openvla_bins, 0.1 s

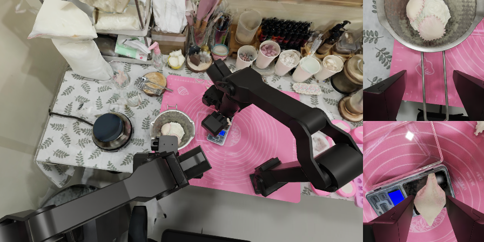R 145 -10 736, 1 33 94, 70 -68 23, 34. L -35 117 649, 1 -5 100, 100 3 0, 53. Camera 742, -1 -32 -95

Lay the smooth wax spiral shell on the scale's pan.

127 130 130 128 128 128 86 128 128 128 129 127 127 155
